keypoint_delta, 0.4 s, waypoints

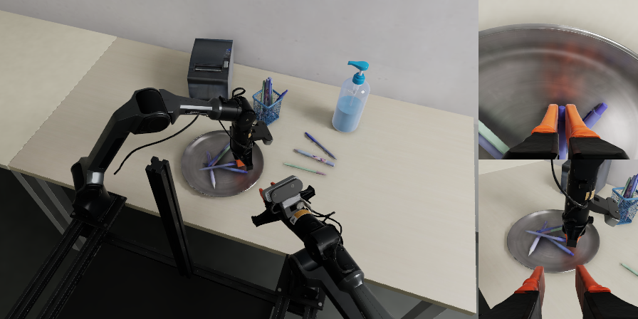R 74 833 528, -44 37 82, 87 -5 49, 30. L 4 999 741, -2 100 -1, 31 0 -95, 7. Camera 1019, 0 80 60, 100 0 0

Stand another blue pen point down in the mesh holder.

R500500500497501499506500502 L491436496517500515522499501
